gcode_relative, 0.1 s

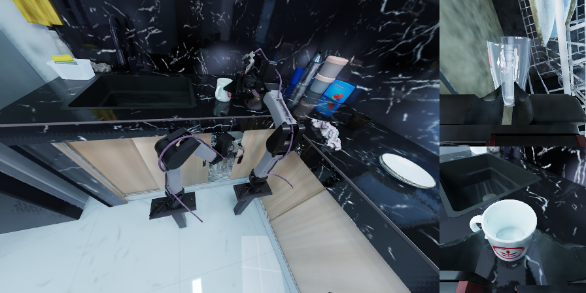R 411 -109 83, 60 80 -5, 80 -61 1, 86. L 321 -82 -159, 92 -39 -7, 6 32 -94, 14. Camera -260 122 335, 65 -23 -72, -22 -97 11

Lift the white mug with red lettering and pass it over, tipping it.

T1 G91 G1 X-1.1 Y0.7 Z0.8 A0.1 B0.0 C0.2 S87.0
T2 G91 G1 X0.2 Y1.9 Z-1.4 A2.2 B0.3 C0.2 S0.0
